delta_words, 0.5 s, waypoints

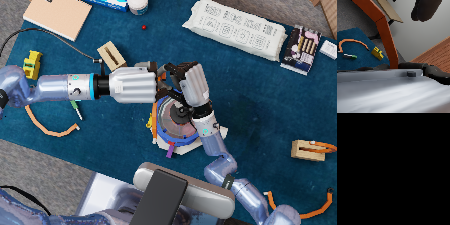R -26 1004 261, -96 22 18, -3 -71 71, 12, tips -22 89 130, -27 120 130, -29 84 76, -47 87 73, -63 88 64. L -42 926 227, 28 94 18, 95 -24 -22, 23, tips 32 86 132, 37 129 131, 36 85 76, 53 87 71, 71 91 66. Camera 1363, 0 99 17, 100 0 0

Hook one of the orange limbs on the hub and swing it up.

R left 1 down 32 away 87 tipnear 22 cw 5 tipright 3 close 12i500500500 L left 2 down 34 away 84 tipaway 14 ccw 10 close 1t500501500i500499500
